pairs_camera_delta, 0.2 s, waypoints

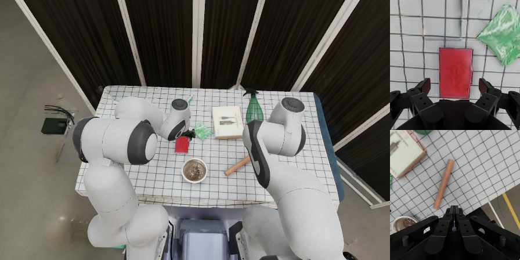R 295 84 964, -1 50 87, 81 51 -28, 1. L -73 50 1221, -3 48 88, 100 3 2, 85. Camera 1150, 1 -49 -87

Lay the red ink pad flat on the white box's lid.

R: position x=+0 y=+0 z=+0 grip=-1 | L: position x=+0 y=+3 z=+17 rotation rx=-0.4 ry=+1.5 rz=+0.9 grip=+1
